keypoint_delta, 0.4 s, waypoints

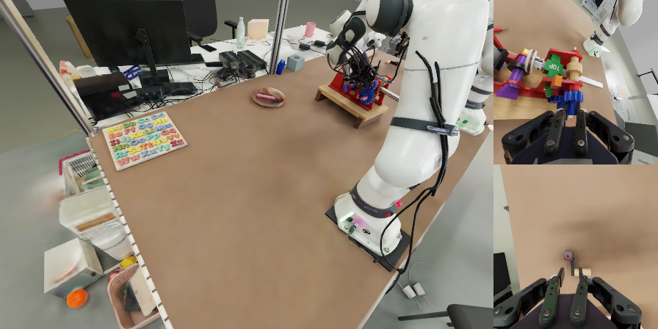R 1265 589 1748, 8 100 -3, -82 5 -57, 35. L 625 457 929, 71 69 -12, 45 -58 -68, 20. Camera 669, 5 76 65, 100 -7 0

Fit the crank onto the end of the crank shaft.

R502504504488504497487499499 L500500500491512514509488486
